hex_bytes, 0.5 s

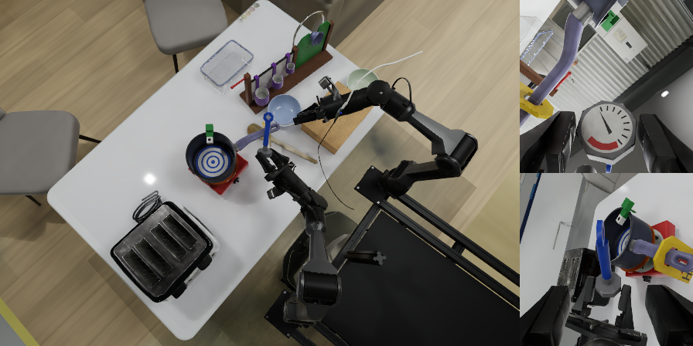R 117 820 373, -90 41 -16, 27 80 54, 55. L 18 909 291, -67 0 74, -51 -74 -45, 47. Camera 1154, 0 97 25, 100 0 0

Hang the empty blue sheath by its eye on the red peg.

84F7AAA3C9CE7235E95EC7F47F87FA8077F6800FA7
